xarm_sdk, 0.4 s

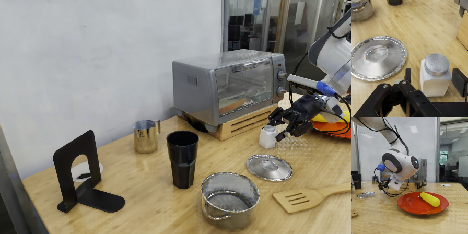R 607 -79 45, 31 81 -50, 93 -38 -3, 60. Camera 299 560 396, 71 -58 -41, -64 -77 -2
arm.set_servo_cartesian([606.6, -79.1, 45.2, -177.0, -59.8, 65.2])
arm.set_gripper_position(576)

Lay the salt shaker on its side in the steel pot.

arm.set_servo_cartesian([610.8, -80.6, 37.3, -180.0, -60.2, 68.9])
arm.set_gripper_position(581)
